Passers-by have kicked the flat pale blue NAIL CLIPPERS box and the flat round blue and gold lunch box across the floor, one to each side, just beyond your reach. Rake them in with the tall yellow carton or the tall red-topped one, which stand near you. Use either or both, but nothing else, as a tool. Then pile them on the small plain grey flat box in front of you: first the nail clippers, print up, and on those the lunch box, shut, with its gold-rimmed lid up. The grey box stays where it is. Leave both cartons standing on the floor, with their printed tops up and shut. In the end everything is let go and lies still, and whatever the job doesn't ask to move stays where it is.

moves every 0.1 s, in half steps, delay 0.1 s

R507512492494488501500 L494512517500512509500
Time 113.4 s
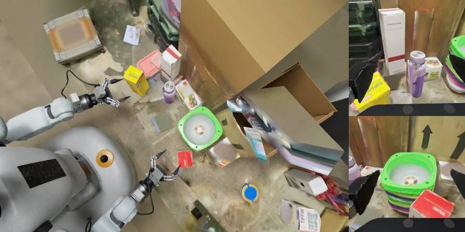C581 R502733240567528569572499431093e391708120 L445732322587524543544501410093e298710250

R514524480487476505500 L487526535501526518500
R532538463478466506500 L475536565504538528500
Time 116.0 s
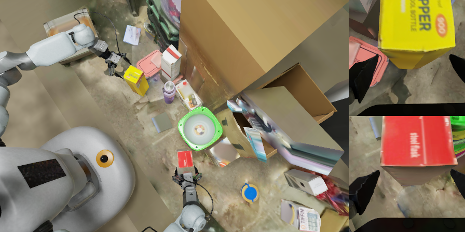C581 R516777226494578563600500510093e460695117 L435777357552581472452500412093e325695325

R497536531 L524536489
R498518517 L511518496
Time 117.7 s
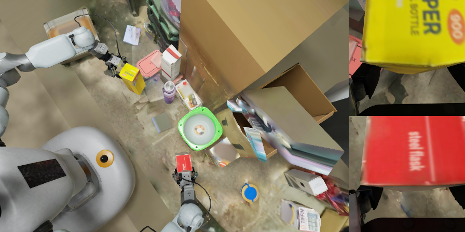C581 R515775224495578562600500507074e458693114 L432775356552581474455501411079e320693324

R583460419499522482490 L410460523526478490490
R592480418499524482490 L406484525527476491490
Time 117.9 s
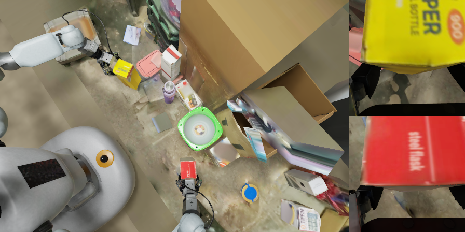C581 R522769216504578562600495501074e457687109 L423770359556582485462509408079e309685322

R591484421500524484490 L420492529527476494490
R595484424499524482490 L438492542528476493490
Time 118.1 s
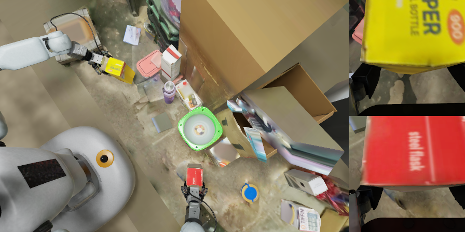C581 R530768208513578561599489492074e454684106 L413769363559581499472520406079e298677317

R595484424497524483490 L450492549527476491490
R593482425499524482490 L463492557525474491490
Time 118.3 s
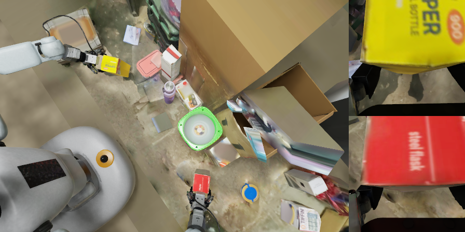C581 R539768200523578558597484484074e452683104 L407770368560579513481530406079e292675312

R595482424499524482490 L470494565526474492490
R572486444499518487490 L483492551519482494490
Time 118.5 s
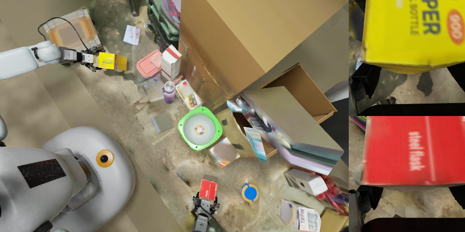C581 R548767192532577555595478476074e451683103 L402770375560576526491539408079e289677307

R552486462501512490490 L491492533513488495490
R529486486502506495490 L499490519507494496490
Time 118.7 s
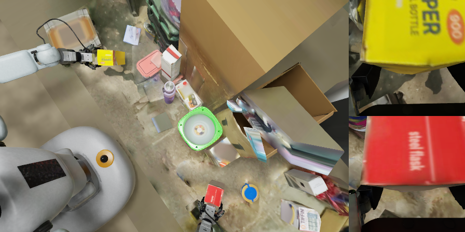C581 R554767187538576553592475470074e450683103 L400770379559573534497544410079e288679304

R518486495 L504492507
R511484503 L505490504
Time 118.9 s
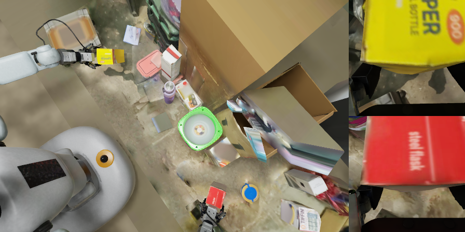C581 R555767185539576552591474469074e450684103 L400770380559572537499546411079e288680303

R511484503 L505490504
R511484503 L505492504
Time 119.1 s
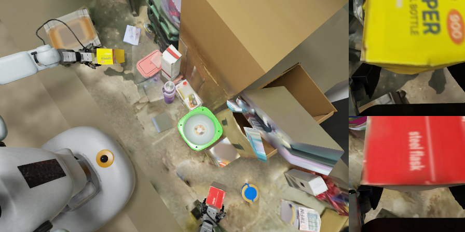C581 R555767185539576552591474469074e450684103 L400770380559572537499546411079e288680303

R511486503 L505492502
R507488505 L504494503
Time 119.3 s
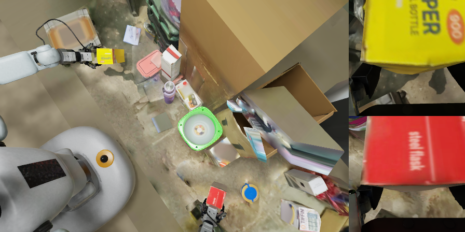C581 R556767185540576552591474469074e450684103 L400769380559572537499546411079e288680303

R506490503 L504494503
R504494503
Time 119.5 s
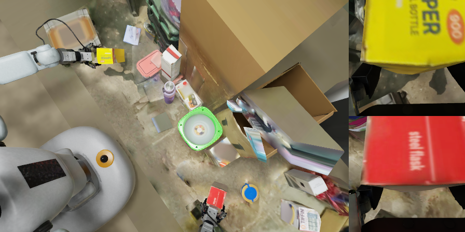C581 R556766185540575552591473469074e450684103 L400769381559572537499546411079e288680303

hold
hold
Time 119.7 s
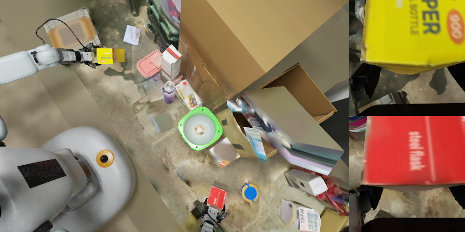C581 R556766185540575552591473469074e450684104 L400769381559572537500546411079e288680303

hold
R524504502497500495490 L512506521507502501490
R546506504491500489490 L524512542514502504490
R570512502486500483490 L530520570521502504490
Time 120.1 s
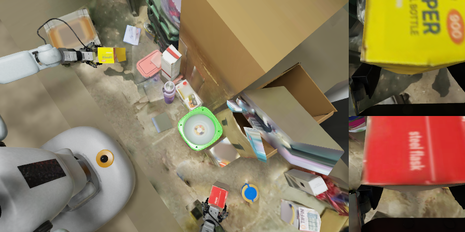C581 R560766186542575551590470469074e452684105 L403769383560570539499549413079e290681305

R584518503484500479490 L537526582524502505490
R592520504483500478490 L538530591526500506490
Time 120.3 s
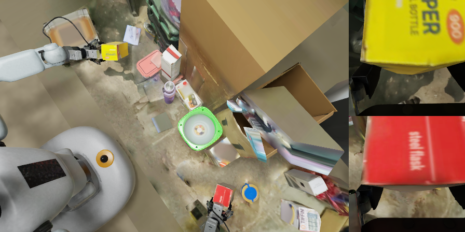C581 R567767186548574547588462471074e455686108 L407770391559568544497556417079e294685308

R591520506484500479490 L539532590526502506490
R591520506484502479490 L540534588525502507490
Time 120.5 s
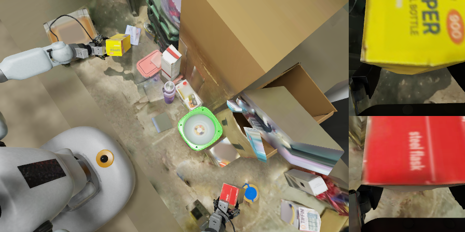C581 R577768187554573543584453474074e460689112 L412773400559564550495564424079e301690311

R594520504483502478490 L539532593526500506490
R593522505481500479490 L539534593526500506490
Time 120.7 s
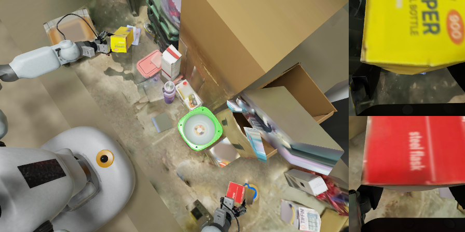C581 R587769188560570538580444477074e464693118 L417775409558560555493571430079e308695314

R593524505482502480490 L536542592524500505490
R590538500486502483490 L527554588516500505490
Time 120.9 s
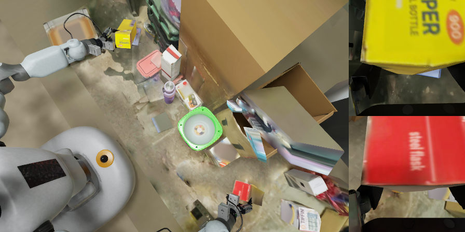C581 R596771188565568534575437482074e468696125 L422778418558555560491578438079e317700316

R583556497488502486490 L517566582512498505490
R566576486492502493490 L503572574507496505490
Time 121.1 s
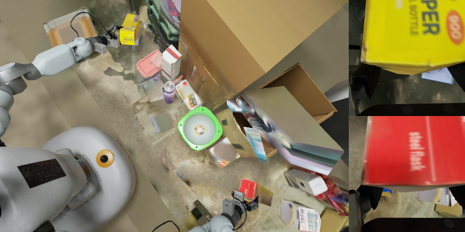C581 R606774190570564531570431485074e473698133 L426782426559552562490581443079e328704318

R554580481 L499576563
R536566478 L490562547
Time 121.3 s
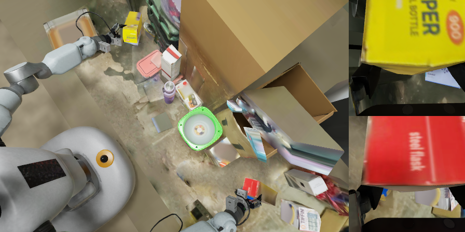C581 R612781190571563531569429486074e477700142 L428789433559550564490583444079e339707320

R522548478 L486546533
R494524490 L479524503497500504490
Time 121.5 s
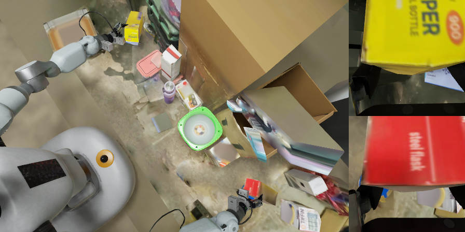C581 R615787188571563530569429486074e481700149 L429794437558550564490582444079e348707321

R471508498 L480510477
R449496503501496506490 L470496455493508499490
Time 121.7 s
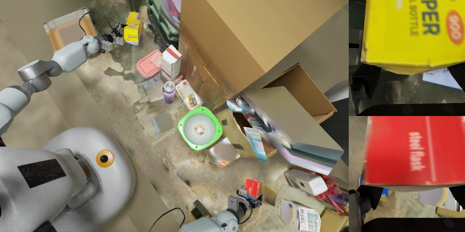C581 R614789187571564529569429485074e480701150 L427795437557552564489582443079e348707321

R437488506506494510490 L470486439487516498490
R429480504509492516490 L457486428483520498490
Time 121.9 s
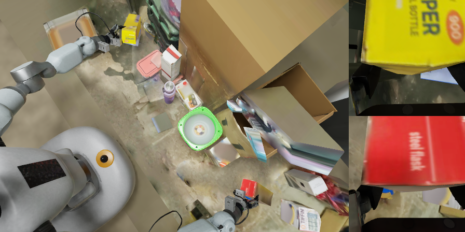C581 R609788187569565531571432485074e477701143 L423794432560553560488580441079e340706320

R419484502511492519490 L455486420480520497490
R415484500511494519490 L454488414478516498490
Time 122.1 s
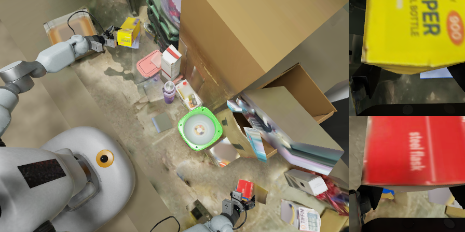C581 R602785188565568535576437484074e473700136 L418791426564555553486577437079e330704319

R410486500510494522490 L453492409477514499490
R409488501513494523490 L455492408476508498490
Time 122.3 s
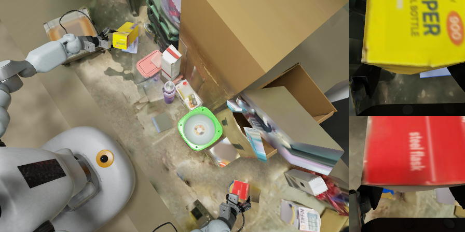C581 R594783187559571539580443482074e469698129 L414789419567558546484572433079e320700318

R410490500513496523490 L454494411476502498490
R411496497512500521490 L468496406478494501490
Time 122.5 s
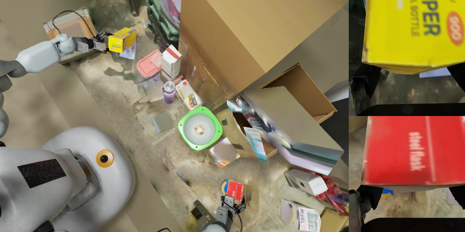C581 R586781188553573544585450480074e466696123 L409786411569560540484567427079e312696317

R415496500514502520490 L478498400477490504490
R413500501515504522490 L491500390475488505490
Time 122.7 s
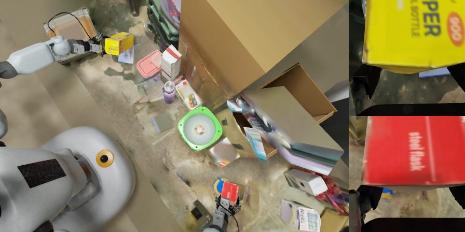C581 R577780187548574547588458477074e462694118 L405784404567563539488562422079e305691314

R412502499515504522490 L494500391475484505490
R412504503512506521490 L497502389474482503490
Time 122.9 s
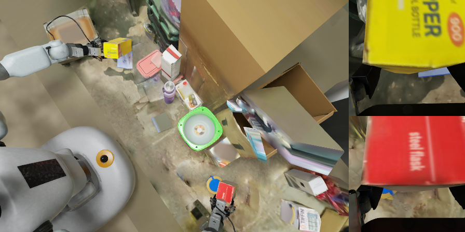C581 R569779188544574551590466473074e459693114 L404782396564566539493556417079e300687312

R413506508510508522490 L497504389476480502490
R414504519510510522490 L500504390476480502490
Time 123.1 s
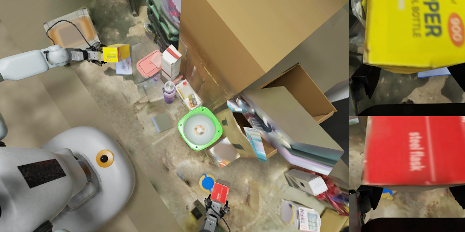C581 R561779188540575553591474469074e455691111 L404781388561569539500549413079e296685309

R415504525508512523490 L503502391475478500490
R415504529508514523490 L507502395476478498490
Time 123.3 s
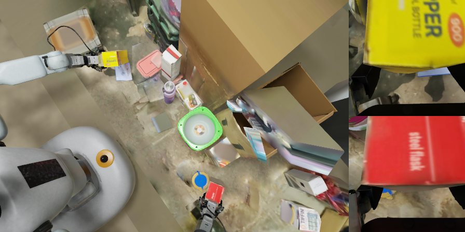C581 R554779189537576553591482463074e451691108 L404781379557572539508543410080e292685306

R416504531510514522490 L509500398476480495490
R411504534508514518490 L512500399478480494490
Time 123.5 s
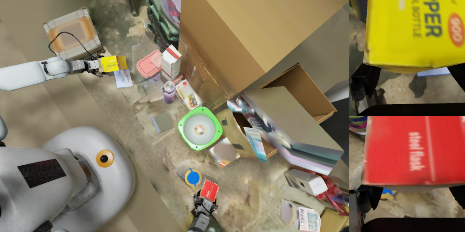C581 R546779192534577554590490458074e447692107 L404780370554575539516536408080e290687301

R404506538507514517490 L514502398479480496490
R391504550506514510490 L523502386486482496490e493528451
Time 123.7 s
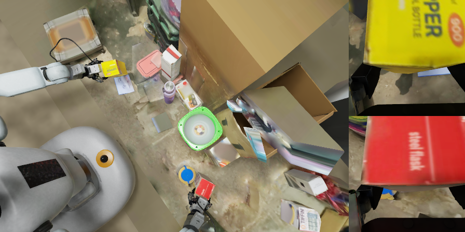C581 R538780195533578554588496452074e442693106 L405780362552576538525529408080e289690295

R383502557504514503490 L530502378492482498490e498532448
R377498567503512501490e424514495 L536504367493484499490
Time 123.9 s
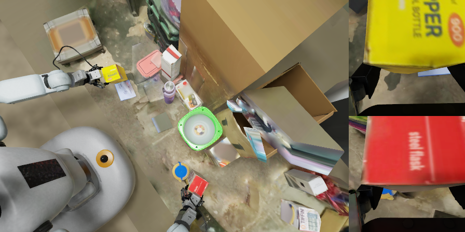C581 R529780199535578552584498446074e434696106 L406780352549577540532527409080e289693290

R377498571502512503490e436512500 L543504365495486498490
R378500576502512503490 L551502370496488497490
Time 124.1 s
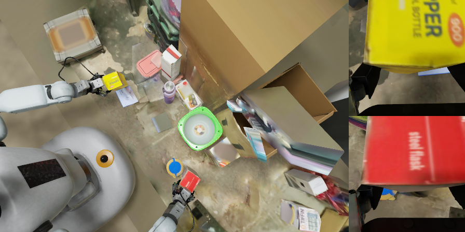C581 R518780204538578550581498441074e426698106 L409780341546578543538526411080e290698283

R377500579505512504490 L551500375496488497490e530532504
R379500582505512504490e440530527 L555500377496488497490e539536517
